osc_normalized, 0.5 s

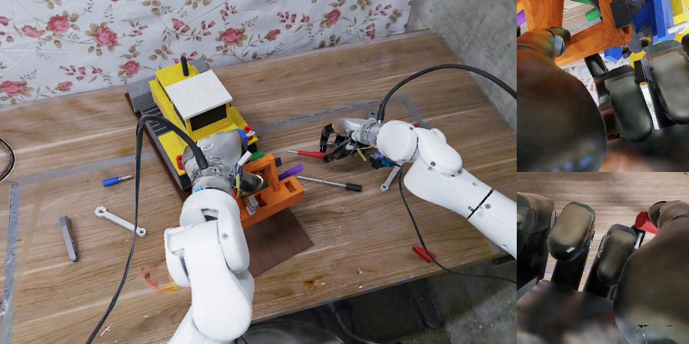R 611 -231 57, 21 65 -73, -88 46 15, 11, tips 54 -144 238, 54 -165 238, 48 -134 149, 70 -130 139, 78 -143 115. L 488 -23 261, 24 -45 -86, 94 31 11, 18, tips -23 143 236, -24 169 236, -7 147 143, 14 148 139, 24 161 123. Camera 64 92 893, 54 -16 -83, -29 -96 0

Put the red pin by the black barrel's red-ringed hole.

[0.123, 0.002, 0.379, -0.095, -0.281, 0.131, 1.00, 0.000, 0.000, 0.000, 0.000, 0.000, 0.000, 0.000, 0.000, 0.000, 0.000, 0.000, 0.000, 0.000, 0.000, 0.000, 0.000, 0.000, 0.000, 0.000, 0.000, 0.000, 1.00, 0.000, 0.000, 0.000, 0.000, 0.000, 0.000, 0.000, 0.000, 0.000, 0.000, 0.000, 0.000, 0.000, 0.000, 0.000]
